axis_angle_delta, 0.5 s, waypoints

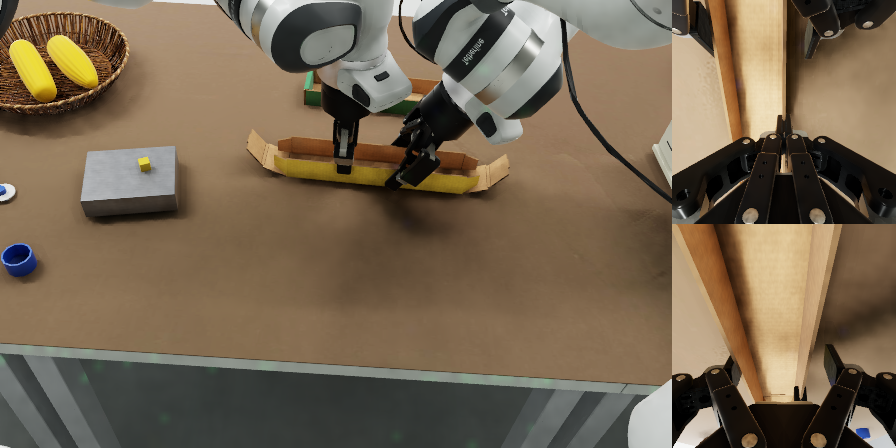R 492 -112 24, 3 49 -87, -100 8 1, 73. L 480 -38 36, 0 0 -100, -100 7 0, 3. Camera -246 -17 721, 66 -1 -75, 3 -100 4

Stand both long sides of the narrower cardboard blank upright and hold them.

right position: 1.0 -0.6 -0.5; rotation: -0.01 -0.74 0.67 0.7; gripper: 6.4
left position: 0.0 0.0 0.0; rotation: 0.57 0.66 -0.49 0.1; gripper: 1.8
